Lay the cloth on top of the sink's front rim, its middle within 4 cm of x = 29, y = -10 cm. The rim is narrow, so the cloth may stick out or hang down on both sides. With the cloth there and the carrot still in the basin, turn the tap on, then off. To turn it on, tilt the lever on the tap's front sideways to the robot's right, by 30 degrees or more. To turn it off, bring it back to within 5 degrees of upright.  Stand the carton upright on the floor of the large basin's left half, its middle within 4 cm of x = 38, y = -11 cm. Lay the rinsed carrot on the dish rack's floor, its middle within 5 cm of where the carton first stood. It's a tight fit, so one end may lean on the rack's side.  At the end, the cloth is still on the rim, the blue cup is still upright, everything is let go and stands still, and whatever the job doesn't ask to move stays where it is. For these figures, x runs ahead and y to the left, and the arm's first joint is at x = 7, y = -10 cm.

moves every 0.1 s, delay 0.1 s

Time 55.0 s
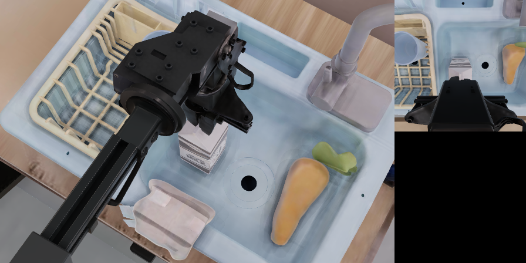C569 R502650311500600501414499550003

R500503501
R500503500
R500503500
R500503500
hold
hold
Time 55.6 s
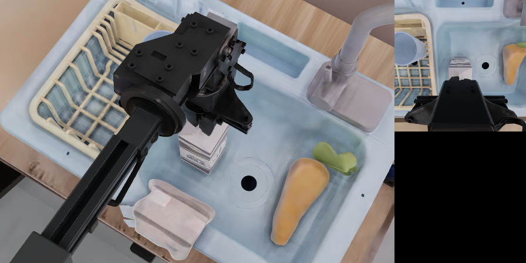C569 R502651311500600501414499551003

hold
hold
R500500500500500500529
R500500500500500500529
R500500500500500500519
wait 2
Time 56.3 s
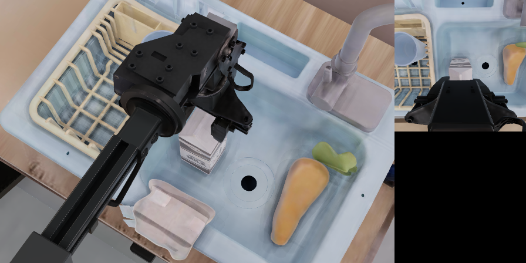C569 R502651311500600501414499551030

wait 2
R500488500
R500477500
R512477493494499489510
R525481485488497478510
R530500481485496475515
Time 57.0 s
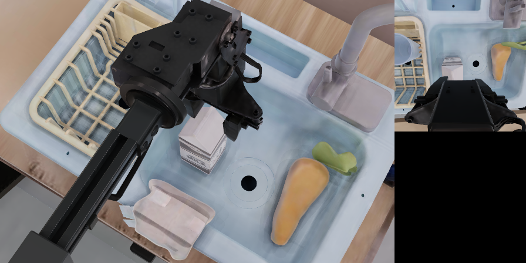C569 R506646308510599494414512550037

R532516480485495475511
R526528483490496484508
R520534487495498493500
R518534488498500497500
R518535487
